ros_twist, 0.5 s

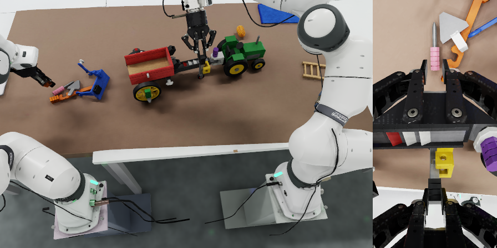R 437 -84 145, -62 -14 -77, 21 -98 1, 21. L 394 526 78, 17 -18 -97, -75 -67 0, 26. Camera -235 17 914, 44 -3 -90, -6 -100 0

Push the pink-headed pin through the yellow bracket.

right_twist: {linear: {x: 0.001, y: -0.003, z: 0.000}, angular: {x: 0.00, y: 0.00, z: 0.00}}
right_gripper: {position: 0.000}
left_twist: {linear: {x: 0.000, y: 0.000, z: 0.000}, angular: {x: 0.00, y: 0.00, z: 0.00}}
left_gripper: {position: 0.027}
